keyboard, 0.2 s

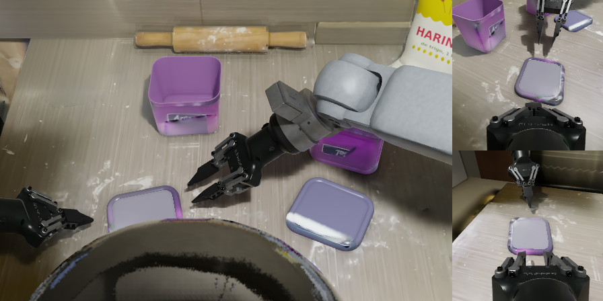R -70 798 484, -78 60 -17, -23 -1 97, 31. L -237 809 439, 62 71 33, 46 1 -89, 0. Camera 845, -2 82 58, 100 2 0

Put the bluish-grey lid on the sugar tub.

R> a1 f5 s3 k1 e1 j1 L> f1 k1
